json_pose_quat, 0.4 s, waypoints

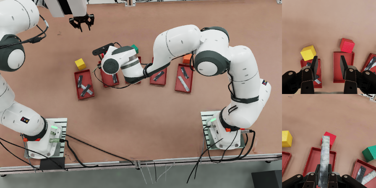R 381 141 146, 59 16 -79, 36 -93 9, 19. L 552 265 242, 0 1 -100, 19 -98 -1, 45. Camera -308 -25 1214, 40 -2 -92, -5 -100 0
{"right": {"position": [0.381, 0.141, 0.146], "rotation": [0.019, -0.928, -0.188, -0.321], "gripper": 0.019}, "left": {"position": [0.552, 0.265, 0.242], "rotation": [0.005, -0.995, -0.096, -0.003], "gripper": 0.045}}

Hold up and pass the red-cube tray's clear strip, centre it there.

{"right": {"position": [0.347, 0.156, 0.059], "rotation": [-0.051, -0.943, -0.127, -0.302], "gripper": 0.000}, "left": {"position": [0.603, 0.324, 0.249], "rotation": [0.002, -1.000, 0.009, 0.000]}}
